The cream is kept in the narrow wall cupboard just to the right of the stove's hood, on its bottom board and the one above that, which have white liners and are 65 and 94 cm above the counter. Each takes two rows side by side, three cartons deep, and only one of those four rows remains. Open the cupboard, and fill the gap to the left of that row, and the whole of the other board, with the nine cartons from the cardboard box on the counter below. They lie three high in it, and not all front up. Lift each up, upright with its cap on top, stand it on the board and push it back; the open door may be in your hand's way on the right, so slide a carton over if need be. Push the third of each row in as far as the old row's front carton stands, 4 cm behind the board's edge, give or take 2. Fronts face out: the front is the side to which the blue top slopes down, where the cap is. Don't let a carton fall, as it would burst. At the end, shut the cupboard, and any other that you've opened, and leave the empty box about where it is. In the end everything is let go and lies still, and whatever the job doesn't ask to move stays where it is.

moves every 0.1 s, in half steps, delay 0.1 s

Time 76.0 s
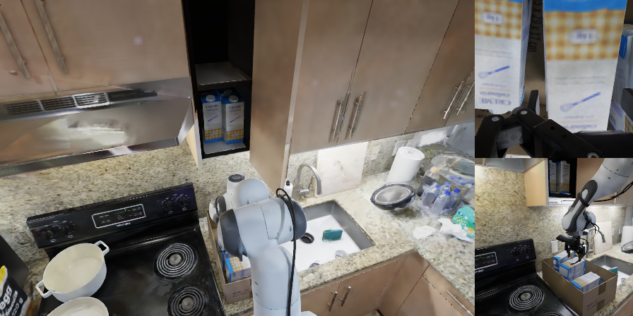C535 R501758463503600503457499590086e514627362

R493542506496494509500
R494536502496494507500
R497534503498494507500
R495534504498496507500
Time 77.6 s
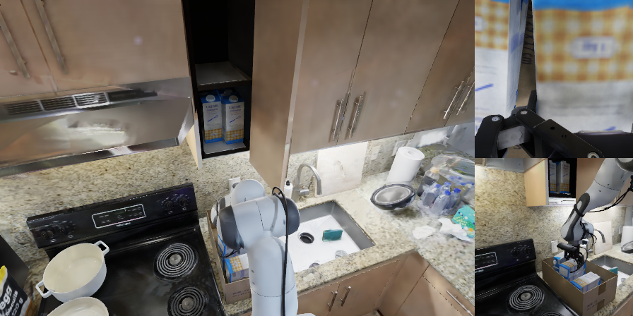C535 R500770464498600500455499589086e513633371

hold
hold
hold
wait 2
R501500498500500500460
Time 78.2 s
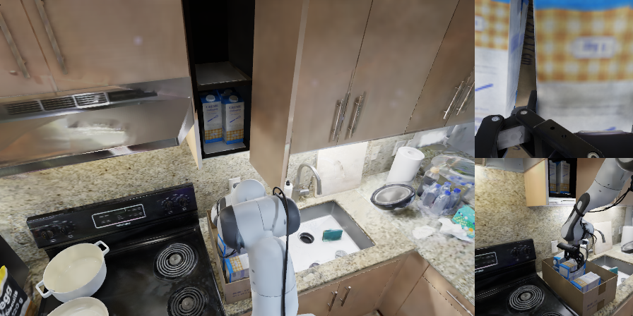C535 R500770464498600500455499589086e513633371

R501500498500500500460
R501500498500500500460
R500498500500500500460
R500500500500500500460
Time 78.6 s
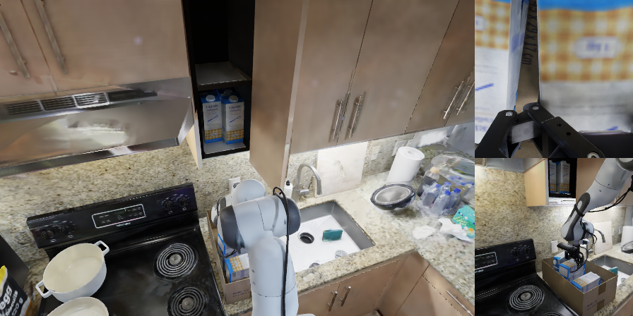C535 R500770464498600500455499589069e513633371

R499500498500500500460
R499502498500500500460
R499502498500500500460
hold
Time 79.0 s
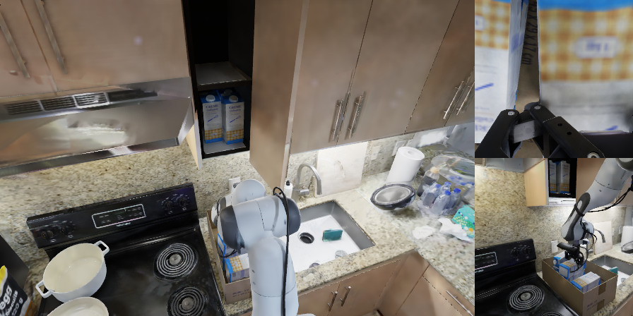C535 R500770464498600500455499589067e514632371

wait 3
R499474498
R499446498
R499446498
R499448498
R501450498
R501452498
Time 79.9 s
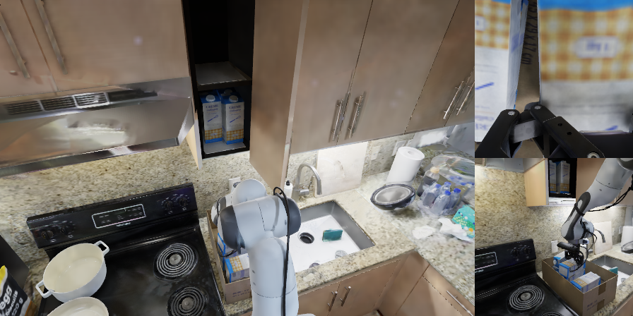C535 R500768464497600500455499589067e514632369

R502458499
R504470499
R506486498
R506500498
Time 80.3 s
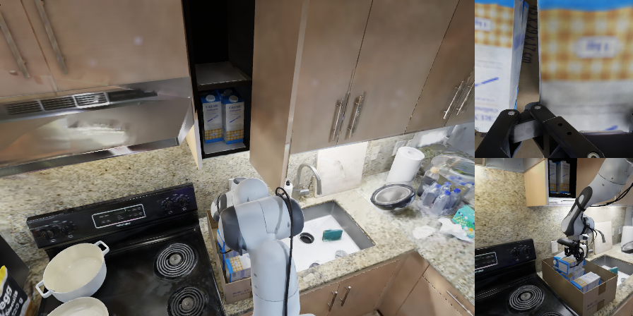C535 R500762464496600500455498589067e515630367

R503510497
R499510498
R498508501
R497506505
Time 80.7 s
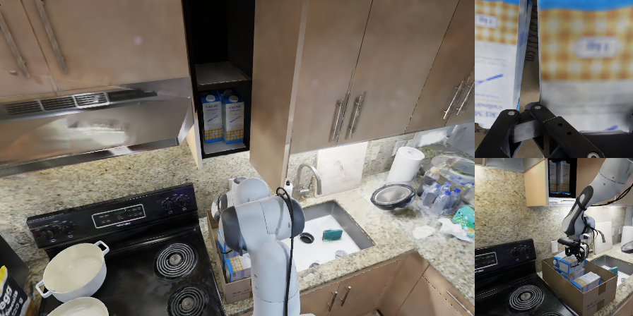C535 R501763463497600500454499589067e515629366

R498504507
R498504507
R500504508
R500504508
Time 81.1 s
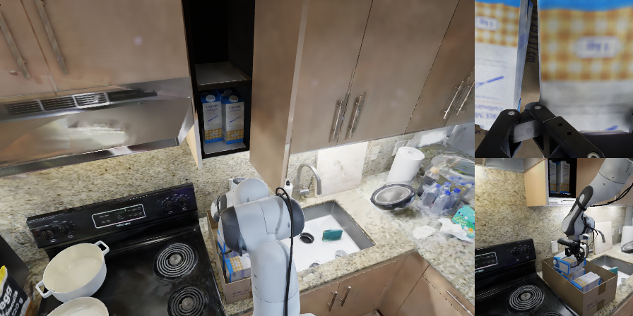C535 R500763463497600499455499589067e515629366

R500504508
R500502508
R498500509
R498500507
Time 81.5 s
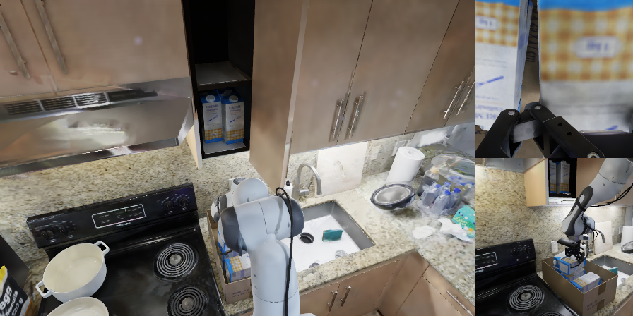C535 R501763463498600500455499589067e514629367

R498500507
hold
R491484496503496503490
R484468488508492506490
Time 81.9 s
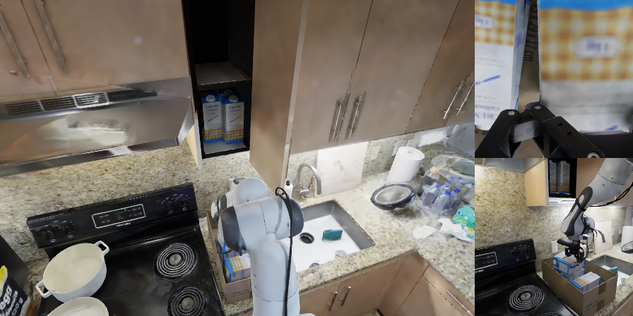C535 R500763464498600501455498589067e515629366

R470444475518486512490
R457420458526478518490
R451412445533472522490
R451414437536470525490
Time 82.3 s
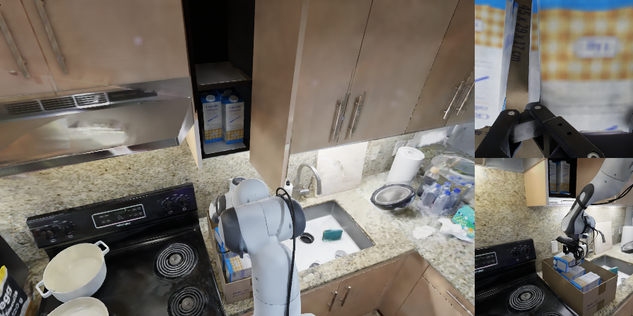C535 R495756465492599511449486585067e515626361

R462418444540468524490
R474424458543468521490
R482424474544468517490
R487420485545468512490
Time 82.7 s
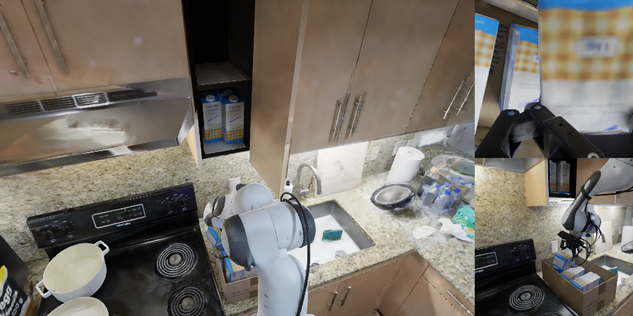C535 R486746461476593528441463572067e518620351

R490406486548468507490
R491390484550468507490
R501372473551470504490
R508356462552470502490
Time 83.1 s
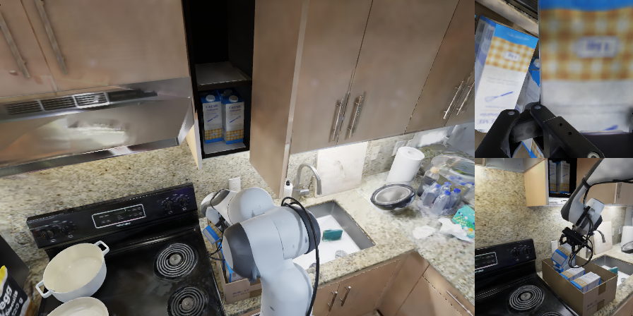C535 R483735461466583544434446552067e519617341

R516344454556474499490
R520338445558476498490
R520336438559480496490
R522336436559482494490
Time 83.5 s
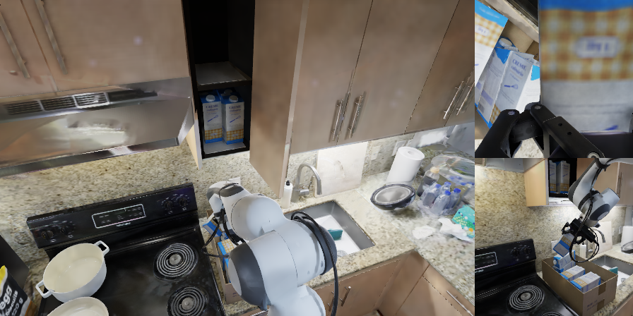C535 R484715457459570559429435528067e523615325

R524336437559484490490
R525338441558488486490
R525338447560490483490
R522340452559494480490
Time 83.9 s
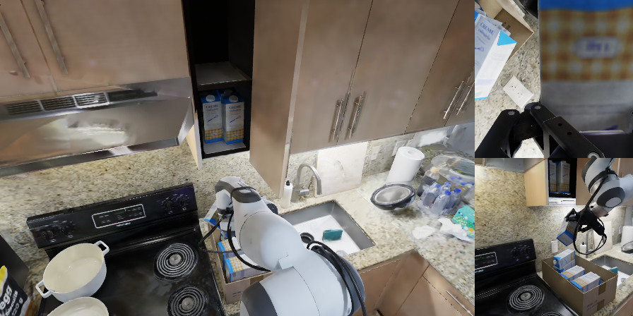C535 R486693451457554572425434505067e528616307

R516338467558496476490
R515336479557498474490
R513334496556500470490
R513330511555502468490
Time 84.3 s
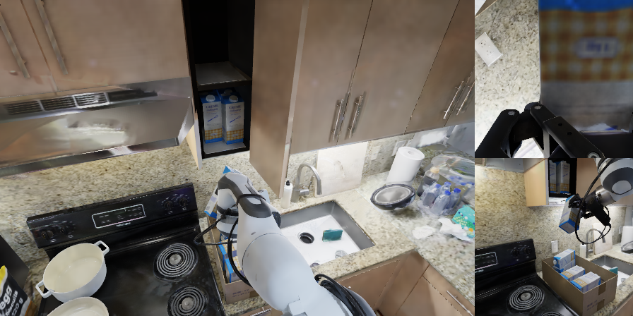C535 R486673447459539583419443487067e528619293

R509324526555504466490
R506322536555506466490
R504320545554506464490
R503320549552504465490
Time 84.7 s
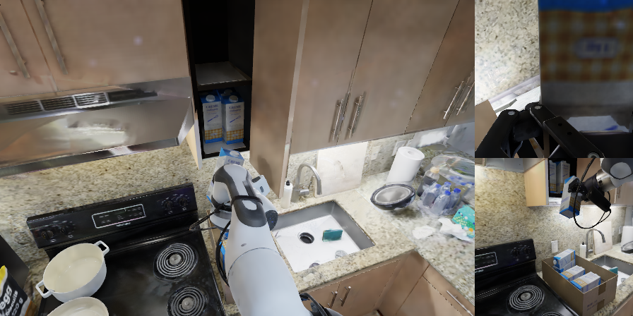C535 R486651450465524591411462476067e520622287

R500320552552502465490
R500318554552502465490
R501364541541502474490
R502364543541502474490
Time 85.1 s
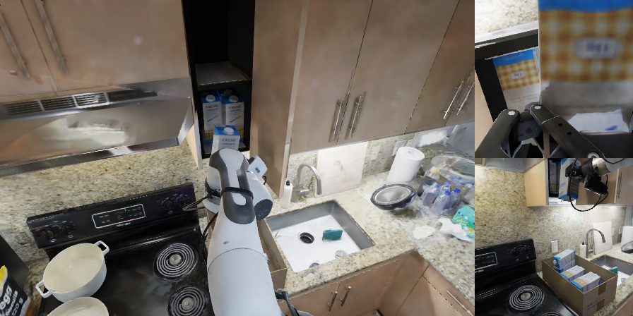C535 R486630456468510594406483470067e510623288

R502358545542500472490
R504382538535500478490
R506412529525502487490
R508444521517502493490
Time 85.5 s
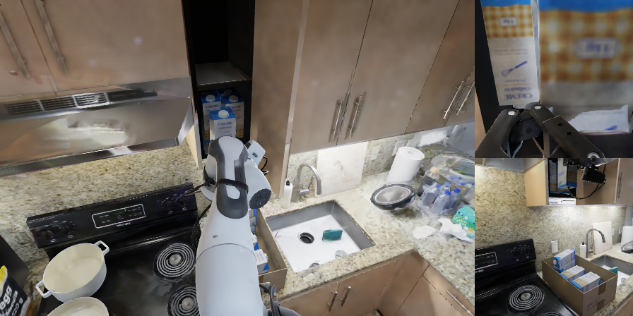C535 R485616459468500595405497468067e504623290

R507464517512502497490
R506470515510502499490
R509470516510502499490
R510472514508502500490
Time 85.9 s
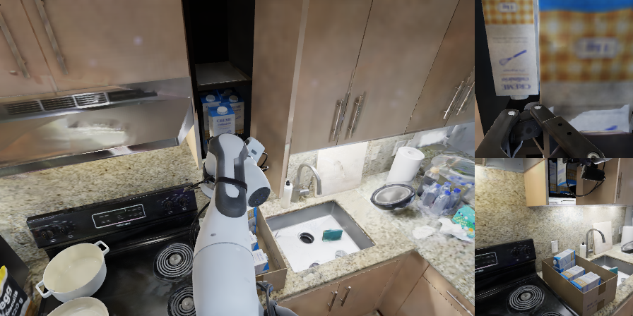C535 R485614460469498595405499469067e503624291

R509480510
R504490505
hold
R496504501
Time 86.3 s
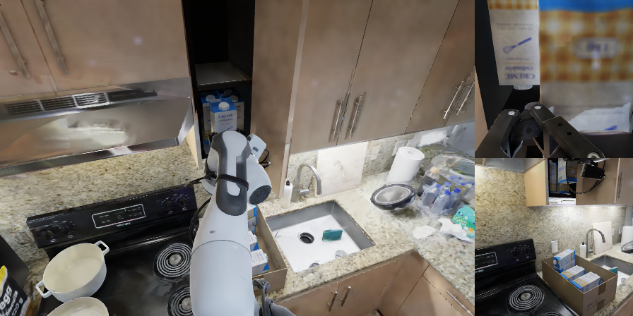C535 R486611461470495595405500470067e501624292

R498504501
hold
hold
hold
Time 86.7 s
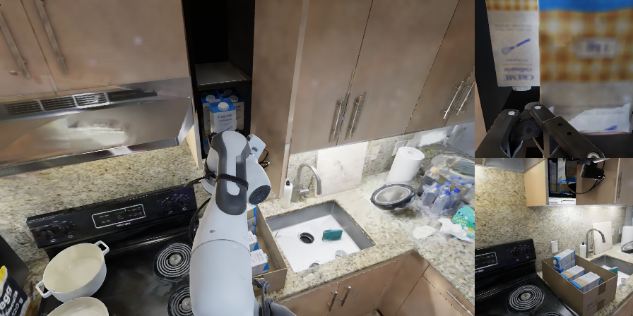C535 R486612462469495595405500469067e501623293

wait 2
R491498527
R482498555
R475496575
R474498594
R475498603
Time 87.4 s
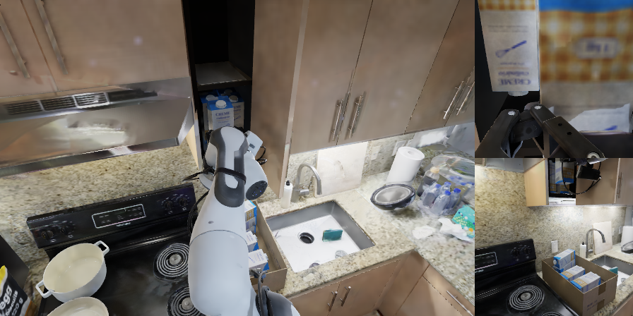C535 R482612469469495595405500469067e500622300

R478494600
R480494591
R481494582
R487502558
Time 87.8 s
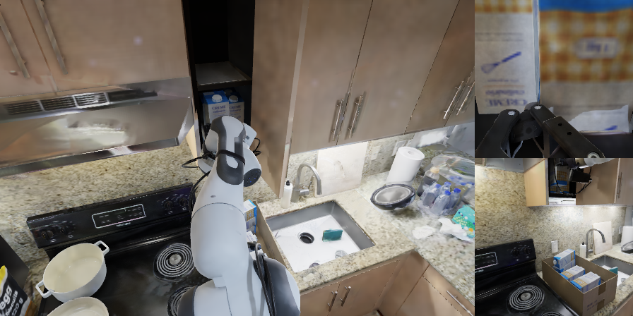C535 R478612482467495594405500467067e500619312

R492510538
R496524516
R499534504
R497528497
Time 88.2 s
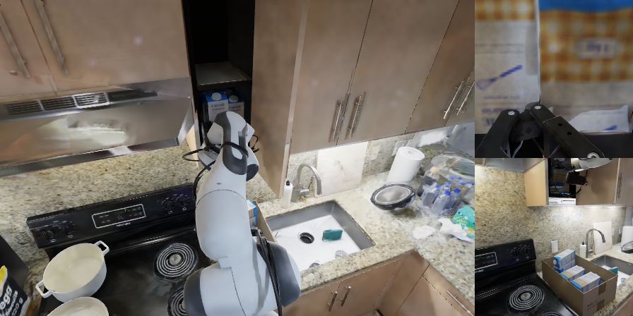C535 R478614487468494595405499468067e501618318

R498532492
R498534492
R499534490
R497534490
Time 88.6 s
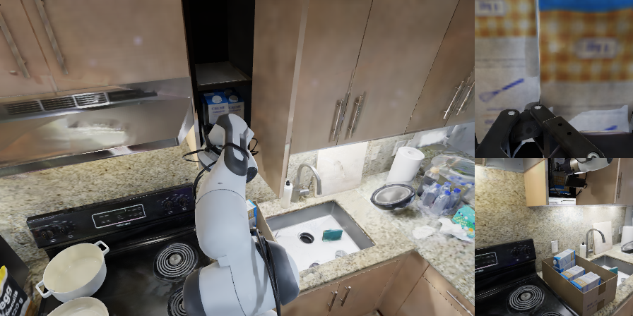C535 R478617488469495595405498469067e501618319

R497530488
R497526488
R497526488
R496526487
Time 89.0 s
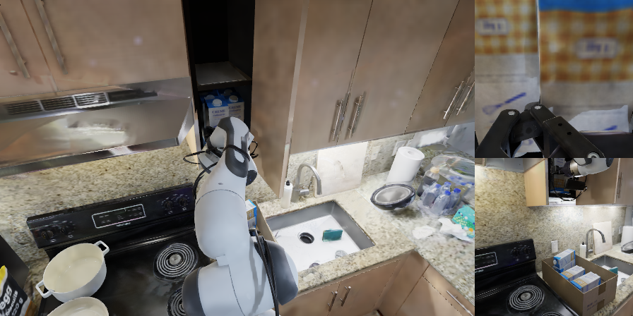C535 R478621488469496595405498469067e500619319

R496522487
R498516486
R498510486
R496508487
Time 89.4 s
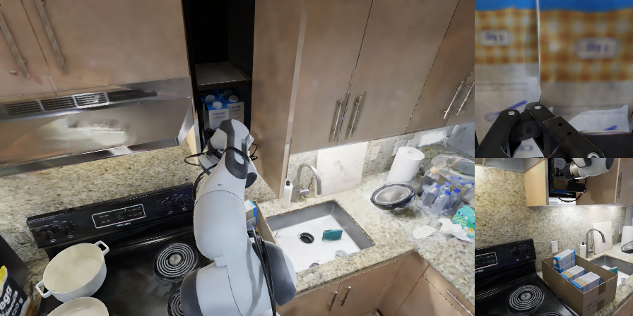C535 R478622488469496595405498469067e500619319

R497506488
R497506488
R497506488
R497506490
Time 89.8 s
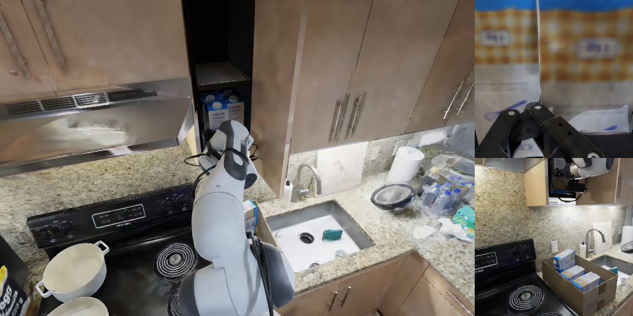C535 R478623487469495595405500469067e498619318

R498506494
R499506498
R500506500
R501506502
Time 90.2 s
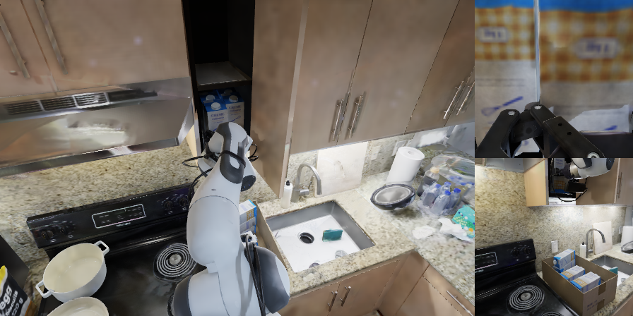C535 R477622486469495595405501469067e497620316

R501506502
R501506502
R501506502
R501506502
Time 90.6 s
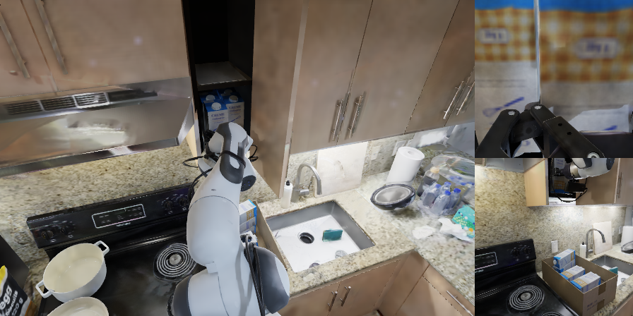C535 R478623486470495595405500470067e497620316

R499506502
R498506501498498499514
R500506500498498499512
R508512471498498499512
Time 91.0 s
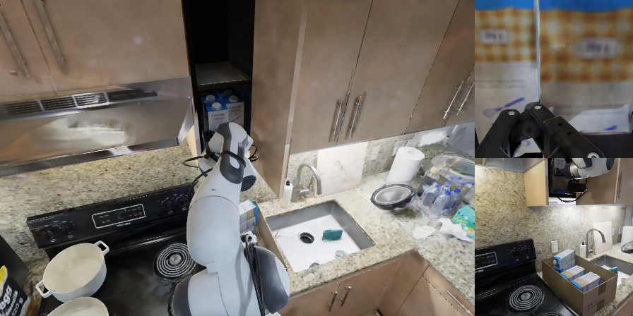C535 R478622486469494595405500469073e496620315

R517522443495500497506
R517532443493500498500
R519542426491500496500
R521550413488500495500
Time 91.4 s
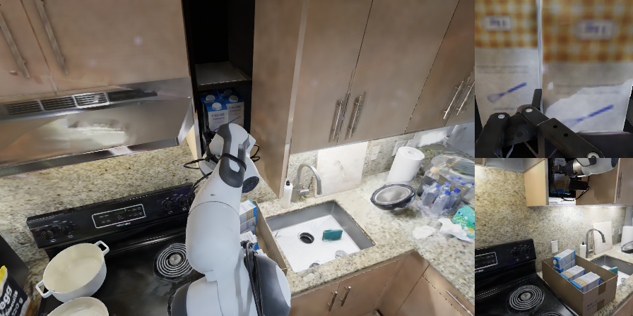C535 R480620481469494595405500469079e496621310

R521550426488500495500
R517572443486502496500
R515594463484502496500
R513598480484500494460
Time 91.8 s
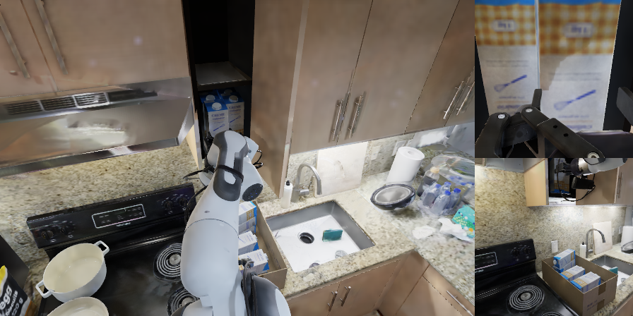C535 R481624472469497595405500469079e495623303

R512590490484500494460
R506568500486500496460
R500552506489498497461
R494544514491498496471
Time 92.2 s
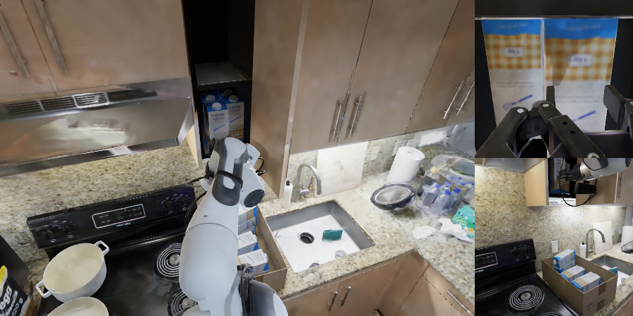C535 R483629472470501595405500470045e495623302

R490542524491498496481
R486540539493500496490
R485536552493500496500
R485534566493502496500
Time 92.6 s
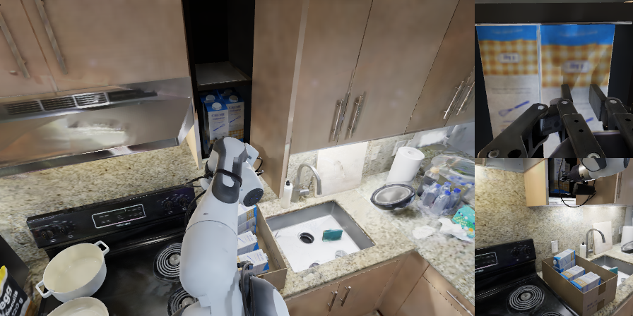C535 R481631474468502595405499468026e495623304

R486530575495502497500
R483530581495502497500
R483532581495502497500
R488532568493502498500
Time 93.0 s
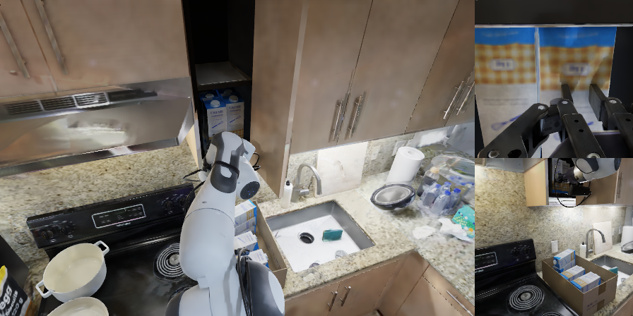C535 R478631482468502595405500468026e494622312

R491532563493502498500
R490530555493504498500
R491530550493504498500
R491530544493504498500
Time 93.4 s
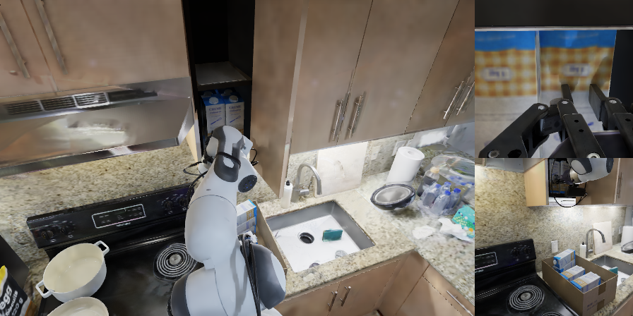C535 R477631489468502595405500468026e496620319

R495530535495502497500
R496528530495502497500
R497528528495502497500
R495528528495504497500
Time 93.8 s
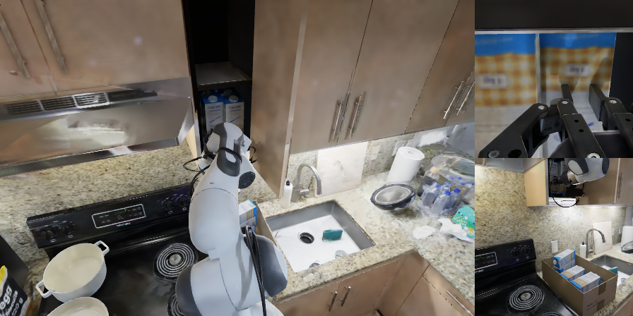C535 R476631492467502595405500467026e497620324

R495528528493504498500
R496528524493504498500
R499528517493504498500
R501528512495502497500
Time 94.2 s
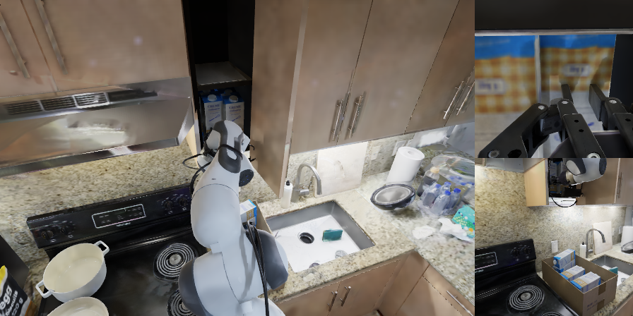C535 R475631495468502595405499468026e498620326

R500528508495502497500
R502528508495502497500
R502528508495504497500
R502528506495504497500
R502528506495504497500
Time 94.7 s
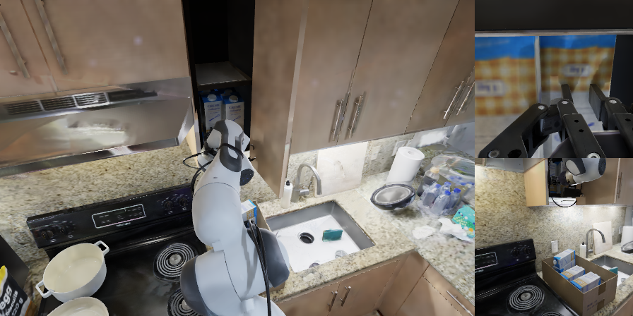C535 R475631495468502595405499468026e498620327

R502528506495502495500
R502528506495502495500
R514528469495502495500
R525528433495502495500
R537528388495502495500
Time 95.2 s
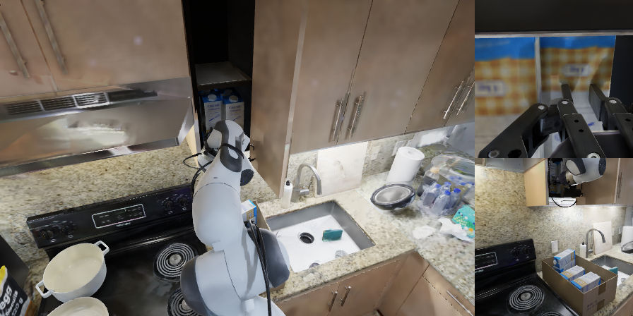C535 R476631493468502595405499468026e498620323

R543526355495502497500
R535548336488508501500
R527572328481514505500
R512606341467516515500
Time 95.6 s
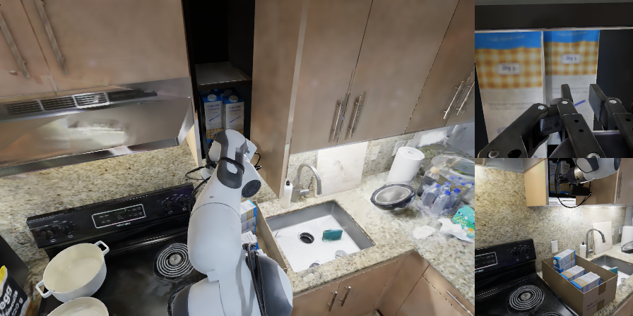C535 R480633476469505595405496469026e497621307

R508632357456518523500
R507646392449514527500
R510654425446508532500
R510664462443500533540
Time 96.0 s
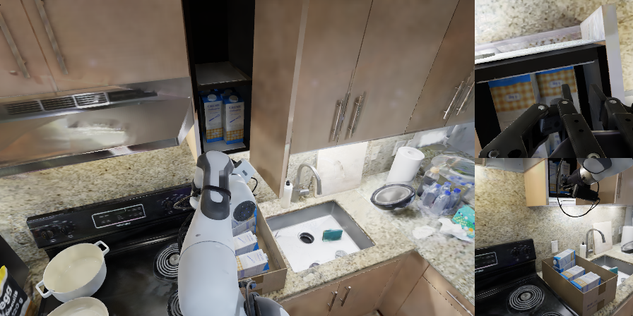C535 R479647458473519594405476478026e502623294

R509674489440496531540
R501688518437494528540
R494698537436492524540
R480700553436494518538
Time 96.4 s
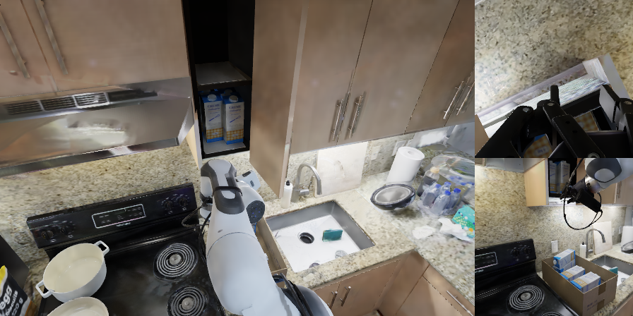C535 R481665458465537586413453484057e514618300

R470698562440494515528
R462692571443498510519
R459684578448500506510
R463678585451502501500
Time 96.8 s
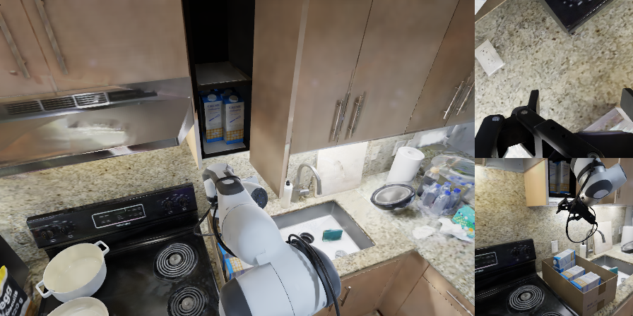C535 R479689467460557572417444498086e518615319

R469676592452504501500
R485676594455510496500
R498676596457518493500
R512666582465526487500
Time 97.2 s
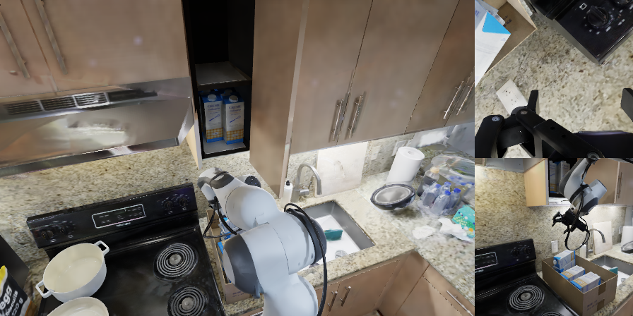C535 R477710479463572558418445516086e519617341

R508630558478524487500
R504622545483526484500
R491592527488520487500
R494586516491524484500
